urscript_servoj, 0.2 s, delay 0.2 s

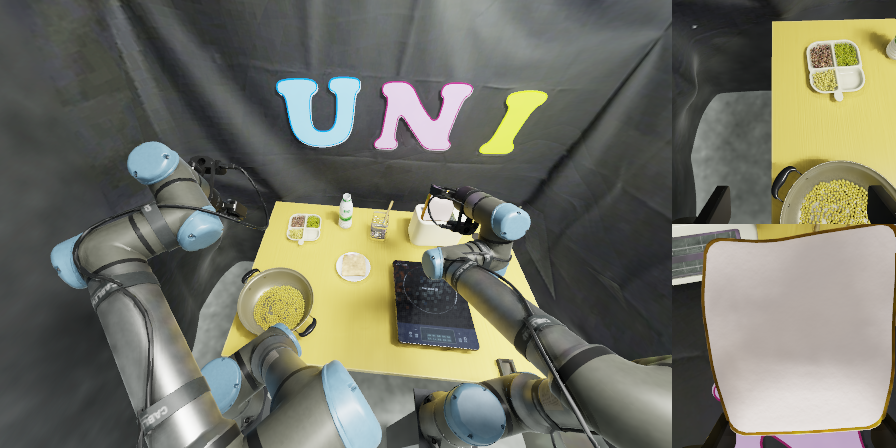R joints -73 -81 -125 1 85 193, 589 -289 401, 87 20 -44, -13 97 19, 87. L joints -46 -54 -111 -85 72 41, 375 365 420, 47 -1 -88, -2 -100 0, 88. Camera -119 25 962, 67 4 -74, 9 -100 2
servoj([-1.2781, -1.4149, -2.1830, 0.0160, 1.4915, 3.3758]) # right
rq_move(2) # right
servoj([-0.8092, -0.9437, -1.9375, -1.4776, 1.2618, 0.7186]) # left
rq_move(0) # left

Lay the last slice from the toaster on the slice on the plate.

servoj([-1.0995, -1.6724, -2.0081, -0.3369, 1.4837, 3.5698]) # right
rq_move(31) # right
